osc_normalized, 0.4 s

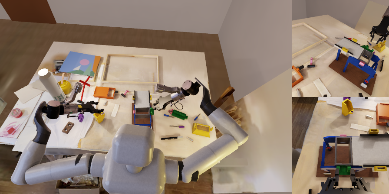R 391 -85 216, -7 70 -71, 99 10 0, 24. L 353 260 226, 46 -72 -52, -75 -63 21, 71. Camera -195 -36 1152, 57 1 -82, 6 -100 3

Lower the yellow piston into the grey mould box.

[0.000, 0.000, 0.000, 0.000, 0.000, 0.000, 0.29, 0.022, -0.293, -0.195, 0.247, 0.174, -0.212, -1.00]
